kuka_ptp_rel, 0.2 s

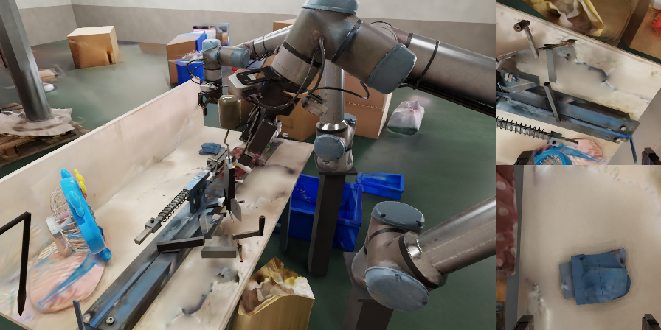R joints 65 -81 103 -112 -90 -276, 534 -406 176, 0 0 -100, 95 -31 0, 87. L joints 71 -126 112 -103 -82 -16, 376 361 415, 47 -1 -88, 0 100 -1, 87. Camera 350 918 717, 2 -86 -51, -100 -3 1

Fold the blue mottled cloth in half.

END
